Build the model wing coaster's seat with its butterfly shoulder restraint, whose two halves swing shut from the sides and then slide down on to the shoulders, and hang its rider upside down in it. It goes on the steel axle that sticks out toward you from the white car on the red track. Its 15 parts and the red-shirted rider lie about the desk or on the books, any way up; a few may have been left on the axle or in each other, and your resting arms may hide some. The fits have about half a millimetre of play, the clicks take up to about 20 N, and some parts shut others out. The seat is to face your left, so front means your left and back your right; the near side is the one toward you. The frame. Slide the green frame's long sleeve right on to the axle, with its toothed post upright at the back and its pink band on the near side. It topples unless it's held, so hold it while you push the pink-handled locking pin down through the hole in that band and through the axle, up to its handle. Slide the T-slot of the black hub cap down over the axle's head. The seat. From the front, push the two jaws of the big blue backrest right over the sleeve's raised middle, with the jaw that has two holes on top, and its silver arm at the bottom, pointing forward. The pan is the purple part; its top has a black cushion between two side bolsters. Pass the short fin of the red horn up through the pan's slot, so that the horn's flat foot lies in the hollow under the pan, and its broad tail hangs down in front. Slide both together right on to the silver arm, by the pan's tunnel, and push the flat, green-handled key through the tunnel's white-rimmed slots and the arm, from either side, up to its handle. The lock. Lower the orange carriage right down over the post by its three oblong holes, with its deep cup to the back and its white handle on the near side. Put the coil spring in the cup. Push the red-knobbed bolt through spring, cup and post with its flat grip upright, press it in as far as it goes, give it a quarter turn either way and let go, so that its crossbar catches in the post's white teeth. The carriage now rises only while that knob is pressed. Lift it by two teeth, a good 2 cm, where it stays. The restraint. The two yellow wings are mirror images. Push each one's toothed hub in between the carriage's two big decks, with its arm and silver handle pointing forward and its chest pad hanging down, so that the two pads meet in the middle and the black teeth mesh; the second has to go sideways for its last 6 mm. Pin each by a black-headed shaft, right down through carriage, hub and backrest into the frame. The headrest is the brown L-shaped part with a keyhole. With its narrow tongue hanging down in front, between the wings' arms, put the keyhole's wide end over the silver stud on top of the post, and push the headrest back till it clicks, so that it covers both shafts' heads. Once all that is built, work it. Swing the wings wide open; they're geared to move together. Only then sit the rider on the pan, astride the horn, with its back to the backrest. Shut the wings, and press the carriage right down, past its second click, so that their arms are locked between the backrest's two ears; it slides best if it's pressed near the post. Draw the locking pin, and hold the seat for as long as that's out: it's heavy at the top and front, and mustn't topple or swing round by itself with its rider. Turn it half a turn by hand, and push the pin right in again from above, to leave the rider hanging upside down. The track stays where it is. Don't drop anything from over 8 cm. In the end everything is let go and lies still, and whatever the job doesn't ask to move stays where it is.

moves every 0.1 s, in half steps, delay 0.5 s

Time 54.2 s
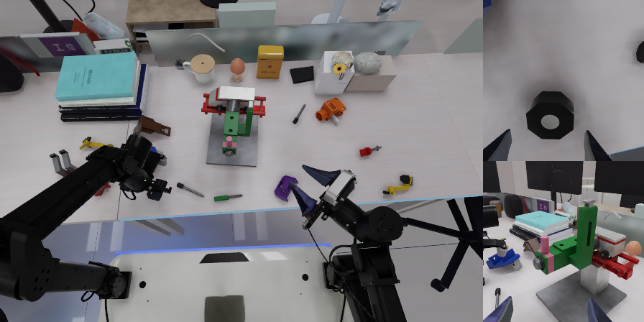C567 R534640294425499566566503575054 L434696297501600500595500470051

L500518498
L500510498498498500460
L500506498498498500460
L500504498498500500464
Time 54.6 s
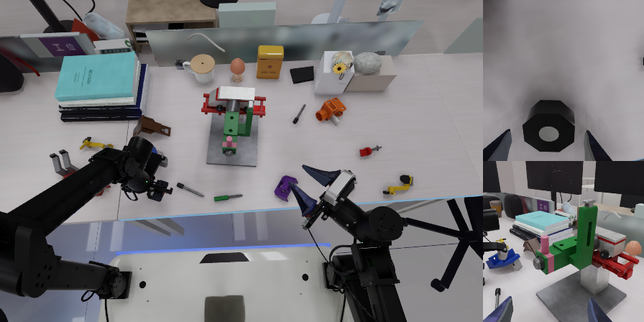C567 R534640294425499566566503575054 L434699297501600500595500470051

L500502498500500500466
L500502498500500500466
L500504498498500500466
hold
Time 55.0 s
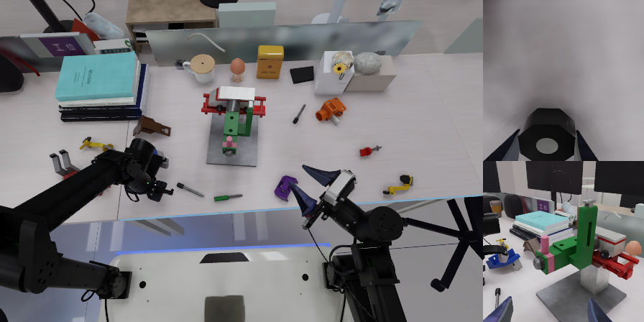C567 R534640294425499566566503575054 L434700297501600500596500471036

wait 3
L500470500
L502438504502500500490
L507426514510506503490
L513432523516510507490
L522456533523514511490
L528472541531518514490
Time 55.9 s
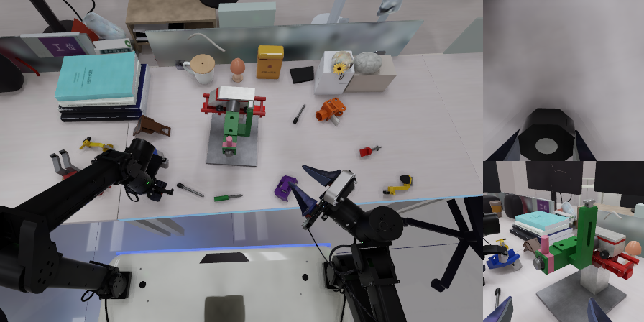C567 R534640294425499566566503575054 L434699296500600499596499471036

L533476550537518514490
L537472554539516514490
L543466552542514510490
L546462548542514508490
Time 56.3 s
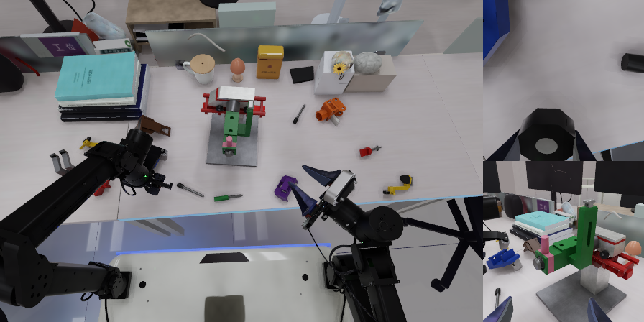C567 R534640294425499566566503575054 L437688301497600509594506466036

L550454545544512506490
L554450543544510506490
L558444537546510502490
L560438533546508500490
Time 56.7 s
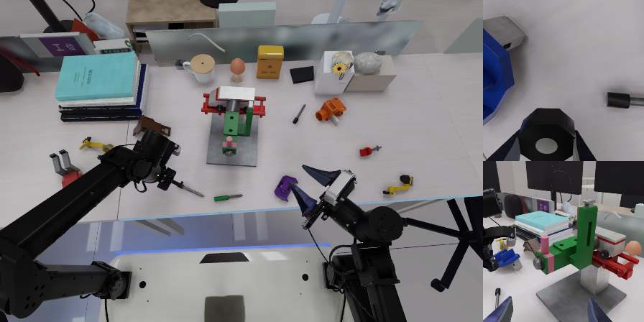C567 R534640294425499566566503575054 L445683311491593536587524457036

L563430527546506496490
L565428521546506494490
L566422511547504490490
L564418505547502488490
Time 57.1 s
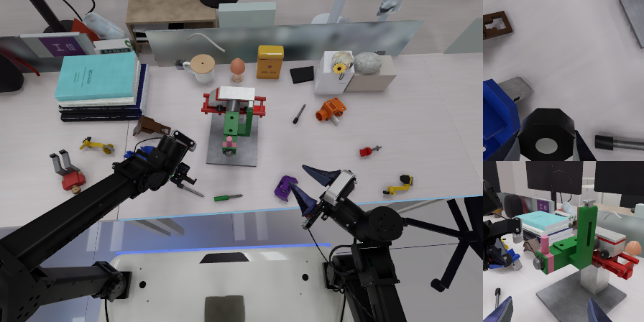C567 R534640294425499566566503575054 L455677317492582556583537458036

L562416495545500484490
L561414489543498482490
L557416483541496478490
L553418481541496472490
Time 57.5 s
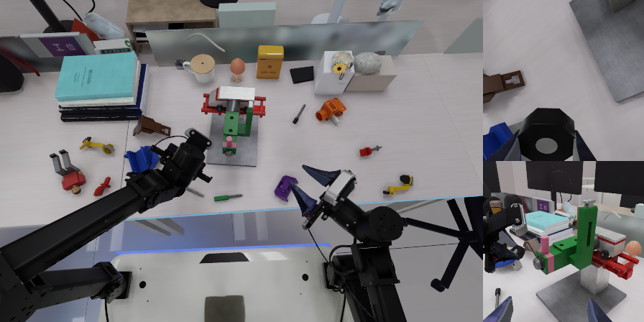C567 R534640294425499566566503575054 L469665320499561579581547465036

L547426478538494468490
L543430476534494466490
L539446482530492463490
L535462486528492461490
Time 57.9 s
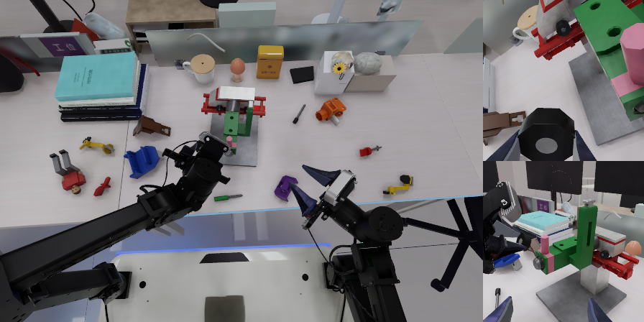C567 R534640294425499566566503575054 L481653318505542591584547474036

L528482499524492459490
L524492509522492455490
L515508513520494457490
L507512512518494461490
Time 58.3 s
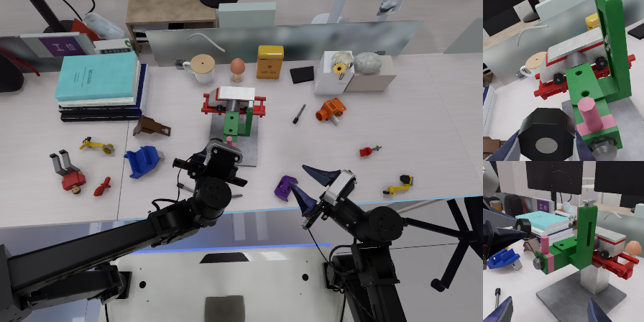C567 R534640294425499566566503575054 L490643313509521597593534484036

L502502508513496473490
L500500504509498482490
L498504502505498490490
L498510502
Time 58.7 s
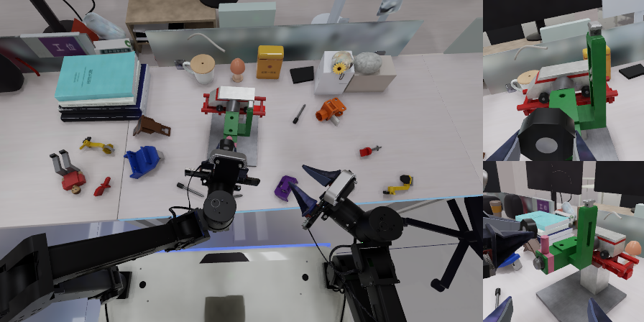C567 R534640294425499566566503575054 L496644314508506599599514491036

L498508502
L500508502
L500508500
L498508500502500494490
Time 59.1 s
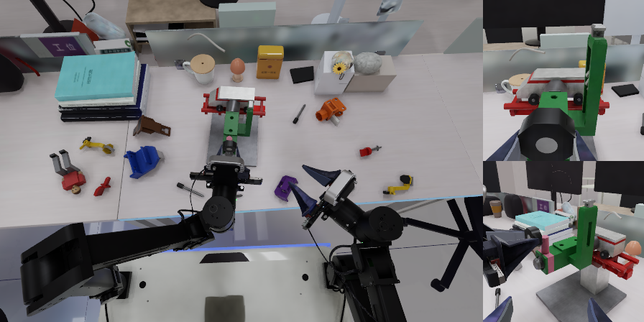C567 R534640294425499566566503575054 L497647315507500600600504493036

L498502502502500494490
L500496502
L500494502
L500494500
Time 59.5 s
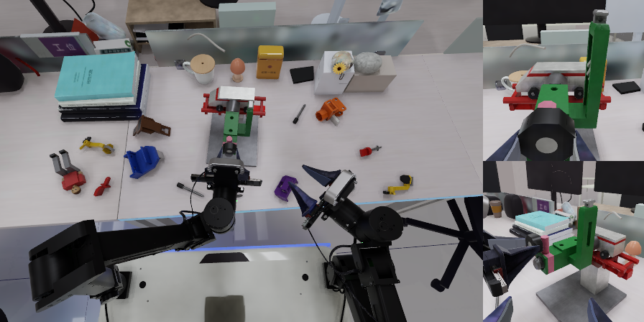C567 R534640294425499566566503575054 L497651315507500600600504493036

L500494500
L500494500
hold
hold
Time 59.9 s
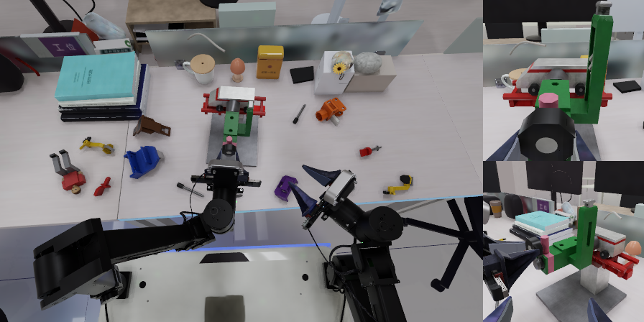C567 R534640294425499566566503575054 L496652315507500600600503493036

hold
L498498502
L496500506498500498490
L498500504
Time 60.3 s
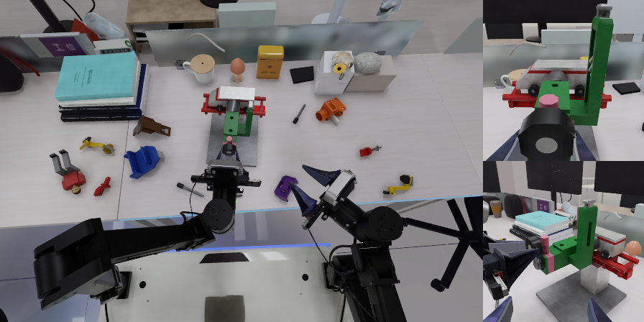C567 R534640294425499566566503575054 L496651315507499600600502493036

hold
L502504500
L502508500
L502510500
L502514500
L502516500
L502514500
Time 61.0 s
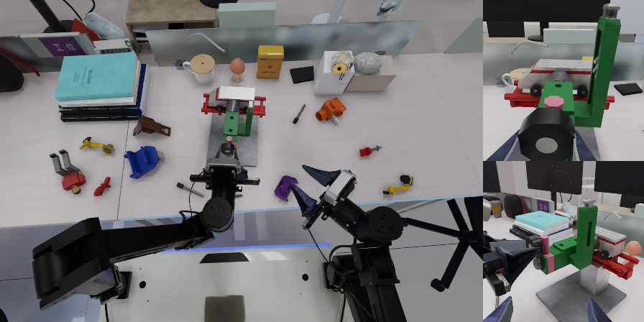C567 R534640294425499566566503575054 L495651315506500600600500494036

L502514500
L502514500
L502514500
L502514500
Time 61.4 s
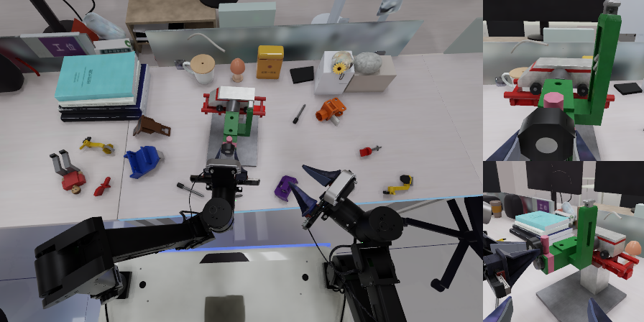C567 R534640294425499566566503575054 L496653315506500600600500494036

L502514500
L502516500
L502518498
L502522498
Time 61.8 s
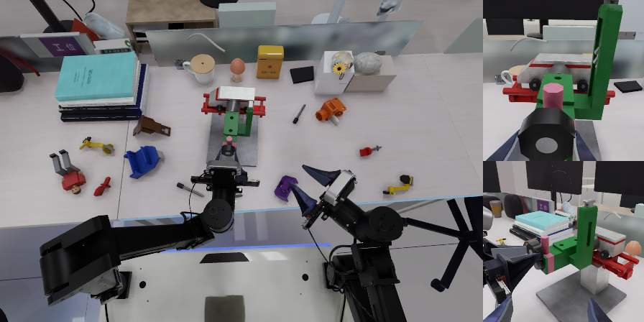C567 R534640294425499566566503575054 L496655315506500600600500494036

L500520500
L500514500
L500514500
L500518500
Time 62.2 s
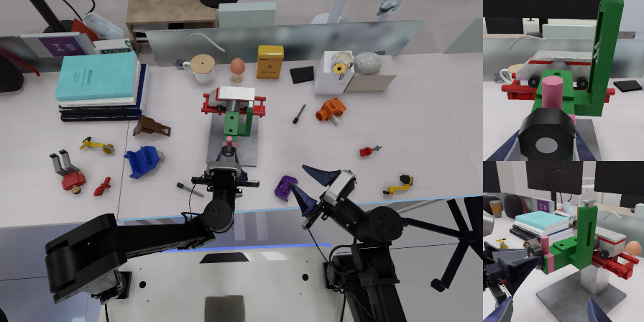C567 R534640294425499566566503575054 L496657316506499600600500494036

L500520500
L498514500
L498508500
L500504500
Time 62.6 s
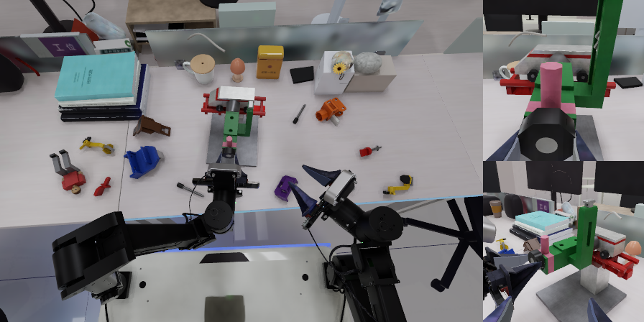C567 R534640294425499566566503575054 L496660316506500600600500494036

L500504498
L500504498
hold
hold
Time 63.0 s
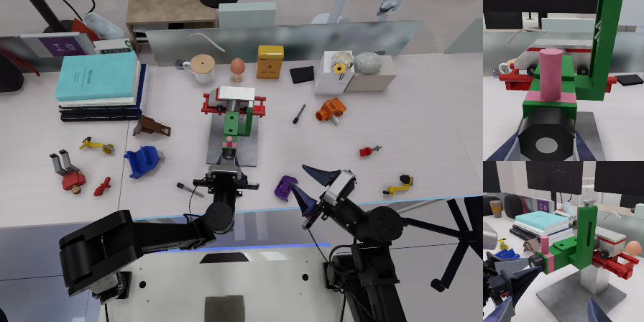C567 R534640294425499566566503575054 L496661316506500600600500494036

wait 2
L498514500496500506490
L496524500493500512490
L496528498493500514490
L496528498493500514490
L496526498493500514490
L498510498498500506490
L502494500500500500490
hold
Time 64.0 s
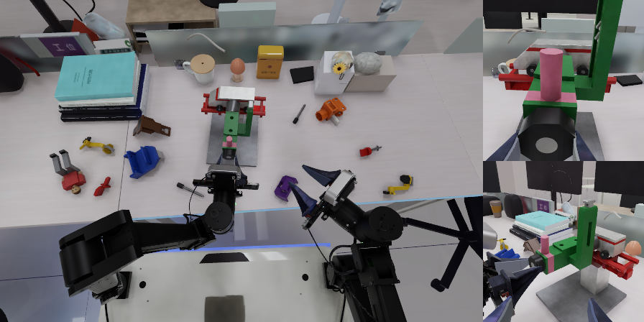C567 R534640294425499566566503575054 L496661316507500600600500493036

hold
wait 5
L500500500500500500514
L500500500500500500512
L500500500500500500509
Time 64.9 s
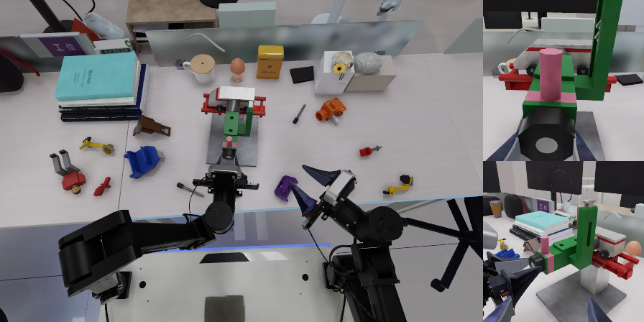C567 R534640294425499566566503575054 L496661316507500600600500493036

hold
hold
hold
hold
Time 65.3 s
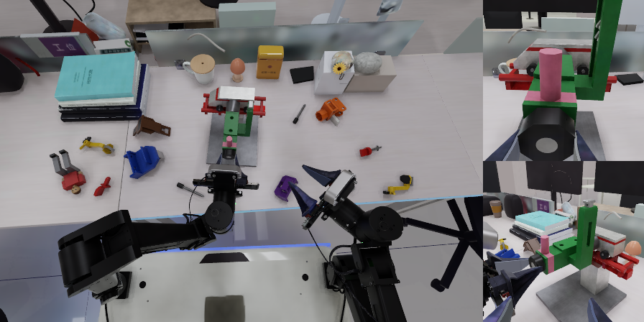C567 R534640294425499566566503575054 L496662316507500600600501493045

hold
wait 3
L497500472
L497500444
L471498442496500506500
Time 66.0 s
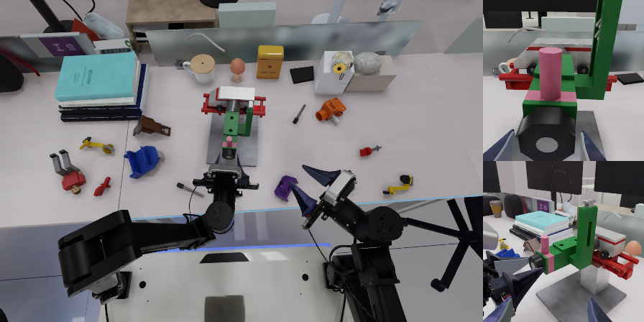C567 R534640294425499566566503575054 L496661316507500600600501493046

L444496457493500510500
L455500478495498510500
L454510496493500512527
L439516509489502515527
L429516514487502515514
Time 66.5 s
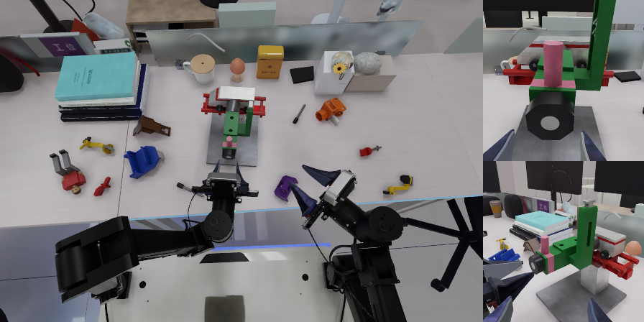C567 R534640294425499566566503575054 L493661307508501600600502492046

L433522517485502513500
L437528521483502511500
L435530523481502511500
L461522512488502507500
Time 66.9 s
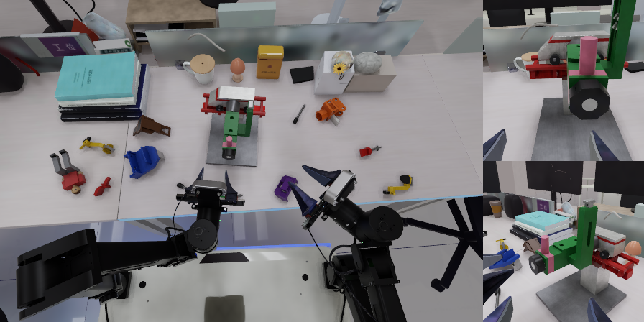C567 R534640294425499566566503575054 L483661306506505600599507493071

L463524512486502505500
L449528519482502503500
L433530523478498503500
L461524512484502501500
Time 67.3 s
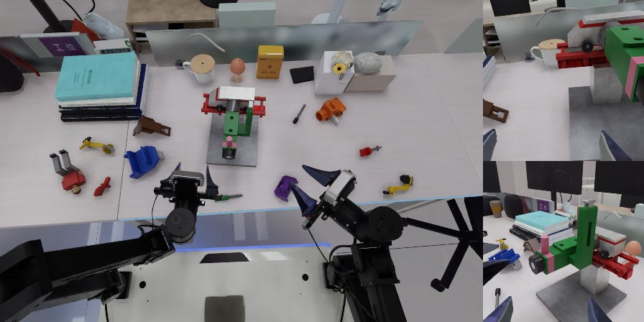C567 R534640294425499566566503575054 L468664310505515599599513493072

L464526508482500499500
L447530511478498497500
L435532513474496495500
L437534511468496490500
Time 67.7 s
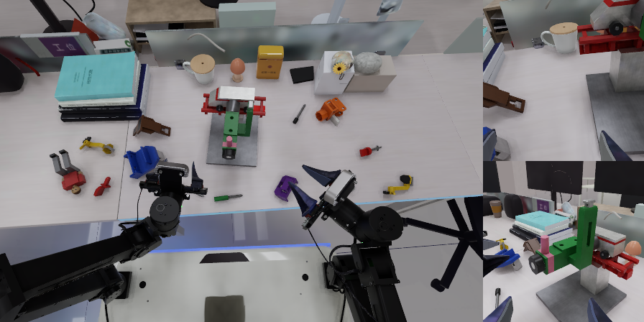C567 R534640294425499566566503575054 L458667313504524597599513493072

L437536509465496486500
L464526504474498491500
L474524501475498489500
L466522504469496484500
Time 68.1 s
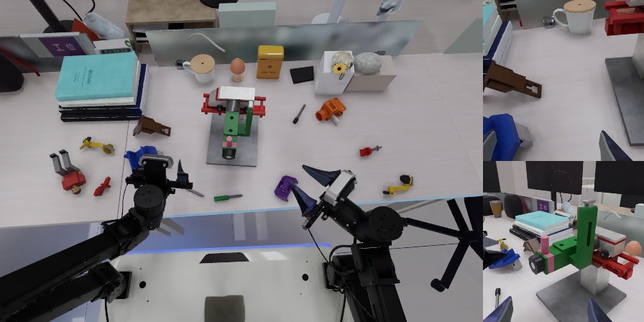C567 R534640294425499566566503575054 L446672316502538593599509494072

L458524504465492482500
L464526500463492480500
L472522499463492478500
L474518499463490478500
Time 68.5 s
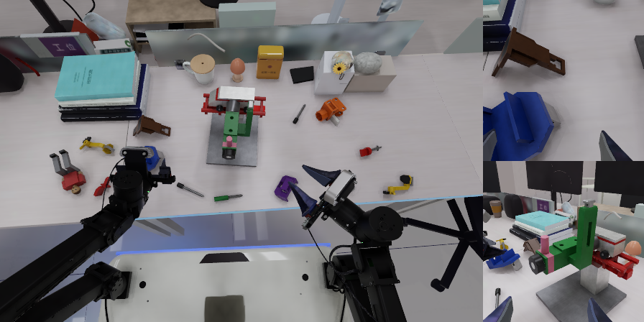C567 R534640294425499566566503575054 L439675317502551586600502496072

L476516499463490476500
L476516499463488476500
L478510497465488474500
L480508493467488474500
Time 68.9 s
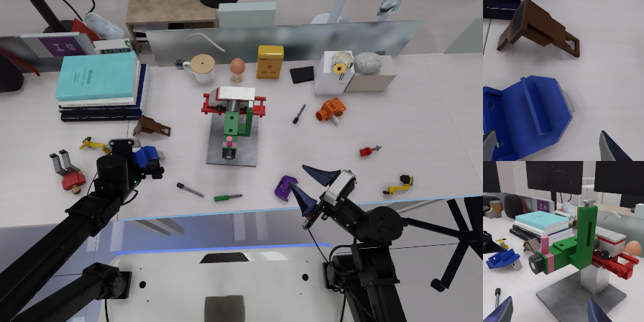C567 R534640294425499566566503575054 L430678319504570572599488506072

L490508491479492483500
L495506490481492483500
L492502494481492483500
L490500495481490483500
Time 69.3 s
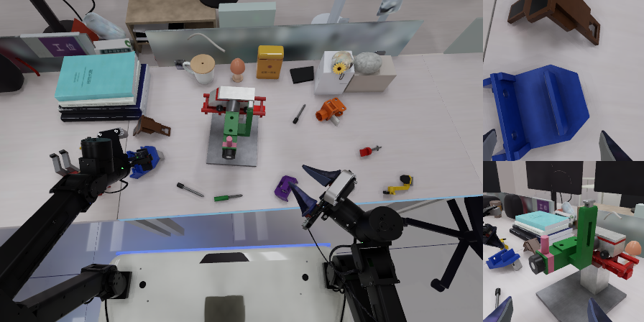C567 R534640294425499566566503575054 L425679320509581558596477517072

L494502494487494487500
L494502492487494487500
L492498494485492483500
L492498494485492483500
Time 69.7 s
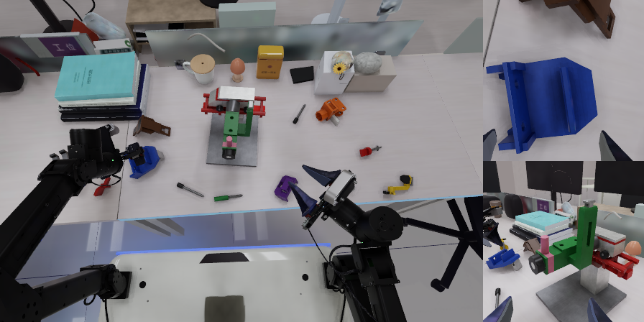C567 R534640294425499566566503575054 L422679320515586549591469526072

L498500492489496489500
L504502492494500494500
L504502494
L504502496
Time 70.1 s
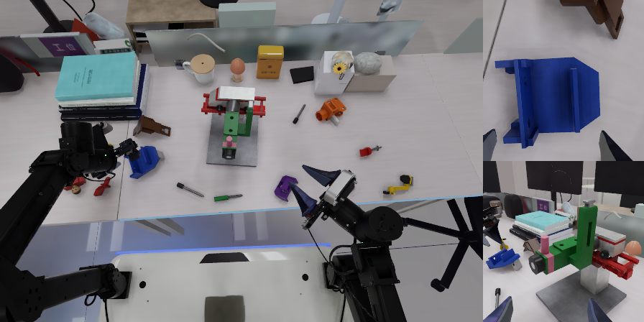C567 R534640294425499566566503575054 L420679319519588543587465534072

L504502496
L504502496
L504502496
L502502498
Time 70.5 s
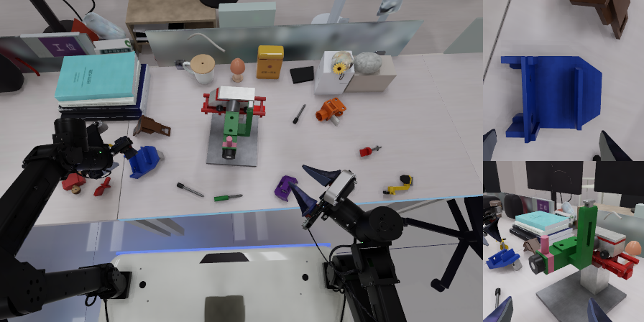C567 R534640294425499566566503575054 L419678319522589541585462537072

hold
hold
hold
hold
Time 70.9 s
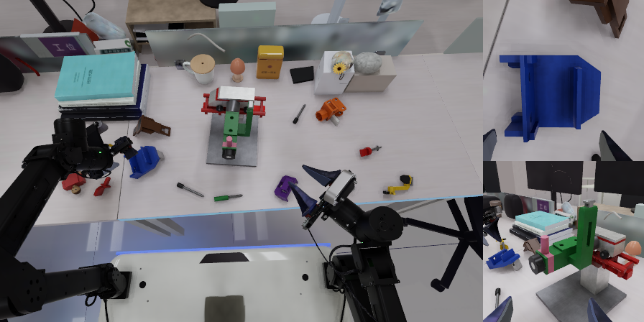C567 R534640294425499566566503575054 L420678319523589540585462537072

L505520510
L509538518
L505534516
L505526516
L505526516502498502500
L505528514
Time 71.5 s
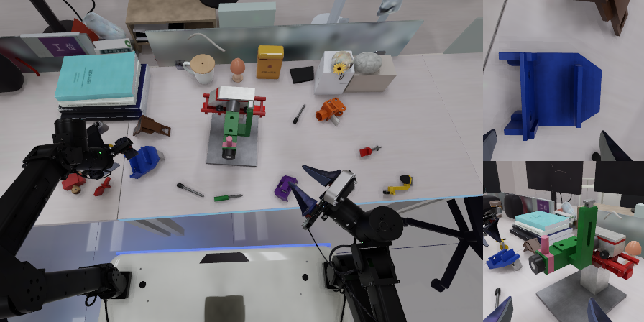C567 R534640294425499566566503575054 L420680319523589540585462537072

L501522512
L499514510
L500514506
L500514506
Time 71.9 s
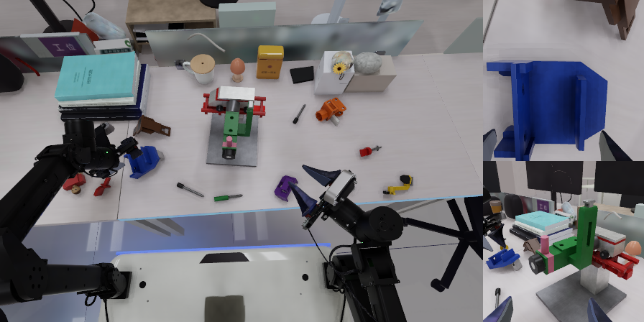C567 R534640294425499566566503575054 L421686322524589539584461537072

L500516506
L500516508
L500514506
L500508504500498502460
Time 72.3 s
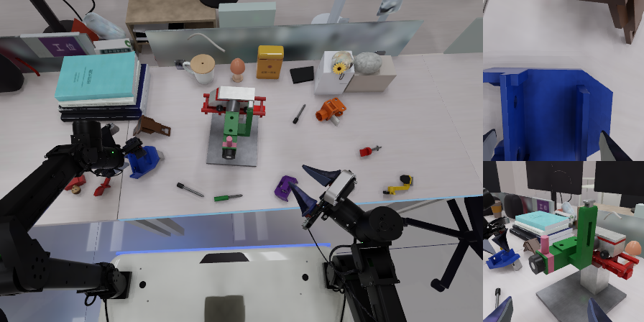C567 R534640294425499566566503575054 L422689324523589540584461538072

L498504502500498502460
L498504502502498502460
L498502502502498502460
L498502502502500502460
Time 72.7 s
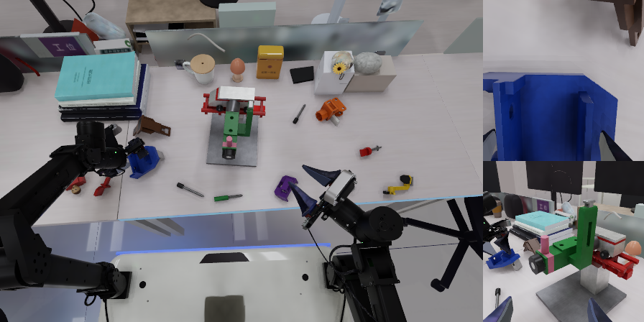C567 R534640294425499566566503575054 L423692325523589539584461538072

L498502500500500502460
hold
hold
hold
